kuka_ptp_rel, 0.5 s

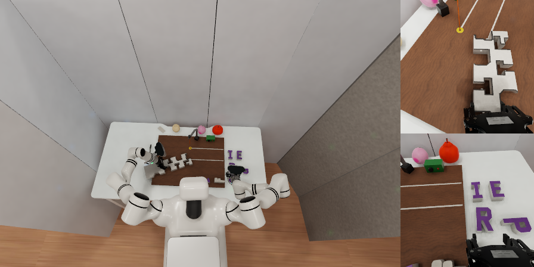R joints 32 79 -170 -117 -2 72 108, 305 -242 70, 53 -4 -84, -9 -100 -1, 59. L joints -30 -92 110 59 -71 -64 59, 372 234 38, 14 -32 -94, -91 -42 1, 54. Camera -140 -18 1452, 48 0 -88, 3 -100 1

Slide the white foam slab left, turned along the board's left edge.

R: PTP_REL {A1 -6.65, A2 -0.40, A3 5.64, A4 0.70, A5 -2.18, A6 -4.57, A7 -9.66}
R: GRIP(59.3)
L: PTP_REL {A1 6.52, A2 -0.92, A3 0.00, A4 12.02, A5 11.68, A6 3.39, A7 -28.30}
L: GRIP(51.8)
